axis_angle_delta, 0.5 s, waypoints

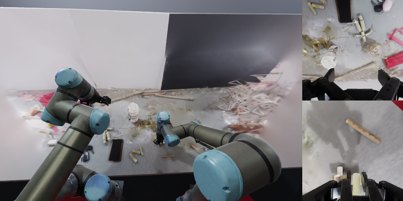R 335 -22 50, -2 -2 -100, -70 71 0, 23. L 370 352 417, 46 1 -89, 1 100 2, 88. Camera -123 58 962, 70 1 -71, 4 -100 3

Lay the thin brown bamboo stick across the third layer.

right position: -3.9 -2.7 2.9; rotation: 0.02 -0.01 1.00 26.3; gripper: 2.3
